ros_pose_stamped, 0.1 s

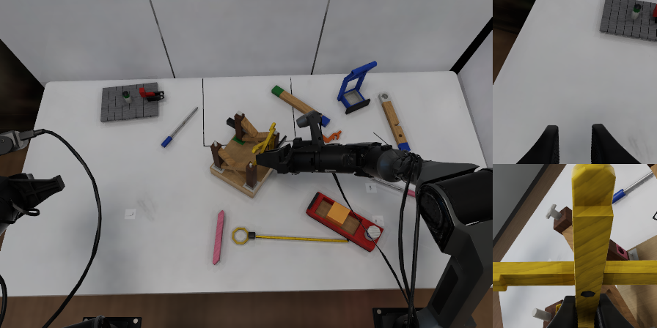R 353 -27 144, 21 91 -34, 59 -40 -70, 10. L 239 377 314, 66 20 -72, 29 -96 0, 18. Camera 1 4 861, 43 1 -90, -3 -100 -2
right_pose: {position: {x: 0.3527, y: -0.0266, z: 0.1437}, orientation: {x: -0.795, y: -0.202, z: -0.261, w: 0.509}}
right_gripper: {position: 0.0103}
left_pose: {position: {x: 0.2386, y: 0.3768, z: 0.3137}, orientation: {x: -0.918, y: -0.134, z: -0.368, w: 0.056}}
left_gripper: {position: 0.0185}

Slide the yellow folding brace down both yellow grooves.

right_pose: {position: {x: 0.3525, y: -0.0265, z: 0.1304}, orientation: {x: -0.797, y: -0.199, z: -0.256, w: 0.510}}
right_gripper: {position: 0.0000}
left_pose: {position: {x: 0.2387, y: 0.3767, z: 0.3137}, orientation: {x: -0.918, y: -0.134, z: -0.368, w: 0.056}}
left_gripper: {position: 0.0184}
